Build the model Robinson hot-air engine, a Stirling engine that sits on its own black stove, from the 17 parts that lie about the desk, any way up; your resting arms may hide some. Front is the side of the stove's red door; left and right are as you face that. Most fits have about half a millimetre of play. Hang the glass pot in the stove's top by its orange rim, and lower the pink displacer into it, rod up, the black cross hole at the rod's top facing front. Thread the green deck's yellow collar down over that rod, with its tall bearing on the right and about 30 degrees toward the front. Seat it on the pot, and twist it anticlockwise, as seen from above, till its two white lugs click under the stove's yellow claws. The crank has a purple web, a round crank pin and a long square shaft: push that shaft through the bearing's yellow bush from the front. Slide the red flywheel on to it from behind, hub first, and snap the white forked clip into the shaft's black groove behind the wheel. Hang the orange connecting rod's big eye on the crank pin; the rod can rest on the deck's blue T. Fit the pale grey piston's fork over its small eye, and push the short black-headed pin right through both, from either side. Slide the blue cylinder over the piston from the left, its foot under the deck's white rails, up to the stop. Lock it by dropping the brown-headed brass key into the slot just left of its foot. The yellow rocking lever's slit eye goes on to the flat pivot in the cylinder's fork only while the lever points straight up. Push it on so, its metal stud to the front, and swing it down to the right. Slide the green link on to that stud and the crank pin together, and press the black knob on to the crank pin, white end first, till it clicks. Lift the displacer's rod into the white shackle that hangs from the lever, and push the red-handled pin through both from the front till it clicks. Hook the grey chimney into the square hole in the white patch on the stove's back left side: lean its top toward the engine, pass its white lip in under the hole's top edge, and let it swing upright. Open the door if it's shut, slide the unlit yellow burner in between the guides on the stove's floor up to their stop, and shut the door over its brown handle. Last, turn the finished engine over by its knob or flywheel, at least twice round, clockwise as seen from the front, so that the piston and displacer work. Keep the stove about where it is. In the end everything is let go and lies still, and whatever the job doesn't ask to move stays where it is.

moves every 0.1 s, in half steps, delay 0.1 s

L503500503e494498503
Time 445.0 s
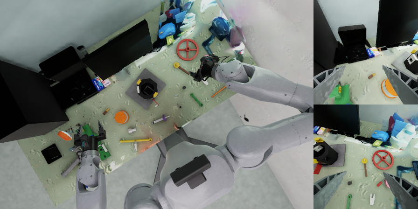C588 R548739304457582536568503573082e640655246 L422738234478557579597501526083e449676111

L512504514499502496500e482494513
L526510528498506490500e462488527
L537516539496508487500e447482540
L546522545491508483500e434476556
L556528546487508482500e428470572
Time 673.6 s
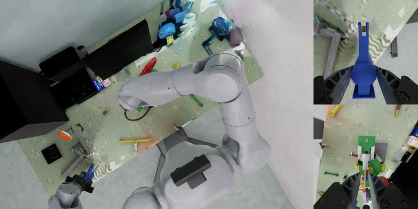C588 R486736266508599510421500561013e544627269 L409767158501600501591500459046e448659110

L521482576520520488490e472480523
L540476611528530483490e461474535
L567470638535536475490e451476545
L597464658542536468490e447482552
L620456667548534463490e449492556
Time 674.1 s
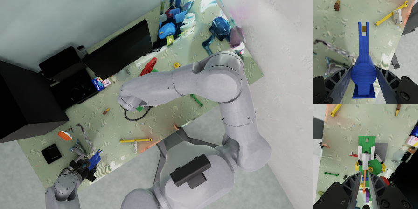C588 R486736266508599510421500561013e544627269 L420761185519595524580499440046e442655116

L638444662550532457490e451506556
L641434648552524453490e457516553
L629426628549516455490e465522544
L608428599542510460490e474526536
L579438571532506467490e482524524
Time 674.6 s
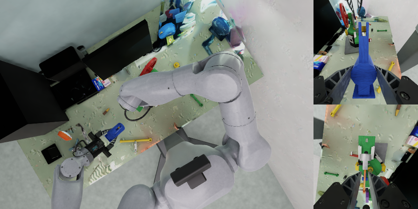C588 R486736266508599510421500561013e544627269 L455741226561556556566504425046e431657129

L544464540518502481490e489516514
L519486515507502493490e496506507
L506496503
hold
hold
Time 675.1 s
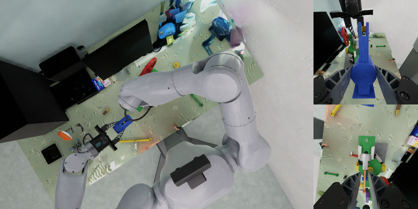C588 R486736266508599510421500561013e544627269 L460736231566546559565505424046e428661132

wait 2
L507504510504498496490e497512506
L520512534515496484490e489542520
L535522556528492468490e482580536
L545530566533484460490e488608544
L548538557530480457490e502616538
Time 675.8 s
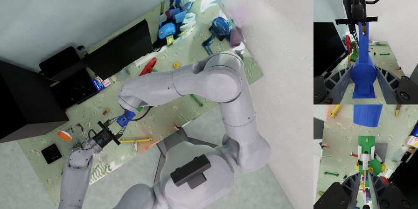C588 R486736266508599510421500561013e544627269 L466739242568521570571507430046e427672137

L542536540523480461490e515606528
L527528524514486474490e514570520
L513514510505494489490e507530507
L503506503
hold
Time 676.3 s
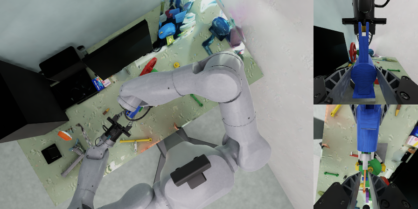C588 R486736266508599510421500561013e544627269 L472744248563500578578500437046e428688142

hold
hold
R500500500500500500513
R500500500500500500513
R500500500500500500507
hold
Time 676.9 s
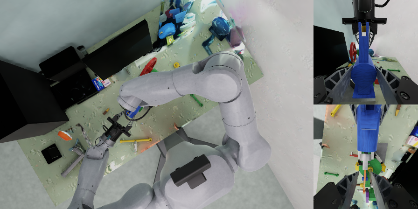C588 R486736266508599510421500561026e543628269 L472744248563500578578500437046e428688142

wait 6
R501518504e494510503
R504550507501500499500e485526507
R510558507e480532509
R507534501e489518506
R501508501
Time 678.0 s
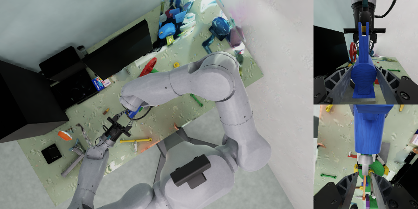C588 R488745267509599510420501560026e542631270 L472744248563500578578500437046e428688142

hold
hold
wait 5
R499500501501500499475
R500500500501500499475
R500500500500500500488
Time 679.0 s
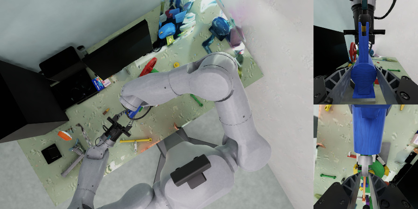C588 R487745267509599511420501561013e542631270 L472744248563500578578500437046e428688142

R500500500500500500488
R501500499500500500488
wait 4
R501500501490500507490 L501502501
R501498501482500516490 L503504503
R501498504482502516490 L504504504
R503498503480504514490 L504504504
